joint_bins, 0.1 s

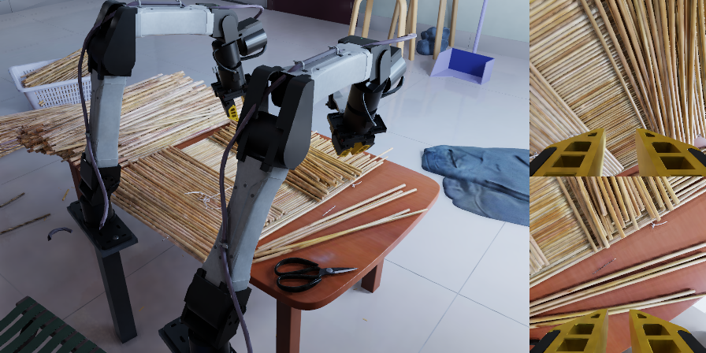R joints 12 120 120 -75 -16 -54, 439 -91 173, 18 33 -93, 92 -39 4, 14. L joints -1 105 97 -71 2 -70, 388 220 155, 19 -4 -98, 92 -35 19, 20. Camera -242 -688 671, 52 67 -53, 79 -61 0

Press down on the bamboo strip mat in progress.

131 133 128 131 126 122 36 126 132 127 130 127 117 54
